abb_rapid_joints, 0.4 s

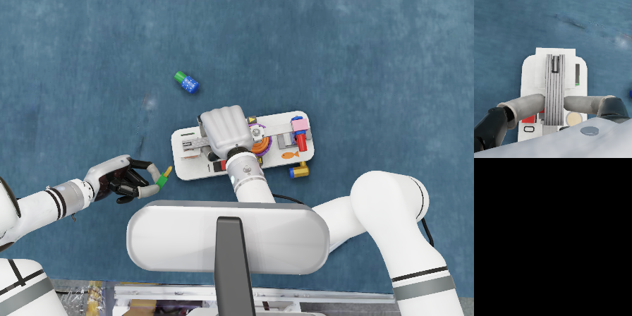R joints 96 -104 19 -91 12 72 313, 384 108 125, -10 50 -86, 98 20 0, 17, tips 0 96 120, -16 113 149, -14 79 81, -30 80 71, -46 83 61. L joints -67 -71 49 -89 91 65 -110, 291 195 160, -8 -100 5, 63 -9 -77, 13, tips -2 94 118, 21 109 144, 18 80 82, 34 81 71, 54 79 71. Camera 199 41 1120, 15 0 -99, 1 -100 0
T_ROB_R: MoveAbsJ [96.4,-103.7,18.8,-90.5,11.7,71.8,313.2], vmax, fine, tool0;
T_ROB_R: g_MoveTo 17.3;
T_ROB_R: Set_thumb [-0.5,96.4,120.2];
T_ROB_R: Set_index [-16.3,113.2,149.5];
T_ROB_R: Set_middle [-13.9,79.2,80.8];
T_ROB_R: Set_ring [-30.3,79.7,70.6];
T_ROB_R: Set_little [-45.9,83.1,61.0];
T_ROB_L: MoveAbsJ [-66.9,-71.3,49.2,-89.4,90.7,64.9,-109.9], vmax, fine, tool0;
T_ROB_L: g_MoveTo 12.6;
T_ROB_L: Set_thumb [-1.6,93.9,118.1];
T_ROB_L: Set_index [20.5,109.1,143.8];
T_ROB_L: Set_middle [18.0,79.6,81.5];
T_ROB_L: Set_ring [33.5,80.8,70.6];
T_ROB_L: Set_little [54.3,79.0,70.8];

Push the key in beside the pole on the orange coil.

T_ROB_R: g_MoveTo 0.0;
T_ROB_R: Set_index [-16.3,113.1,149.4];
T_ROB_R: Set_little [-45.9,83.1,61.1];
T_ROB_L: MoveAbsJ [-71.2,-72.7,48.6,-96.4,85.8,58.5,-122.0], vmax, fine, tool0;
T_ROB_L: g_MoveTo 0.0;
T_ROB_L: Set_thumb [-1.6,93.7,118.4];
T_ROB_L: Set_index [20.5,108.8,143.6];
